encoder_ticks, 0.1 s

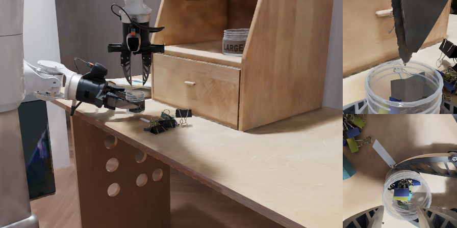R joints 24 -95 -49 -87 -33 -40 15, 387 67 94, 6 5 -100, -77 64 -1, 29. L joints 112 -74 -85 -99 -4 -3 -36, 381 73 35, 69 -68 -26, -70 -71 0, 50. Camera -197 -792 323, 61 74 -29, 77 -64 -1
2321,967,1490,1053,1675,1596,2217,29,3326,1204,1083,918,2000,2011,1640,50

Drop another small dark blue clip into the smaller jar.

2371,1080,1443,805,1772,1844,2351,34,3326,1204,1083,918,2000,2011,1640,9
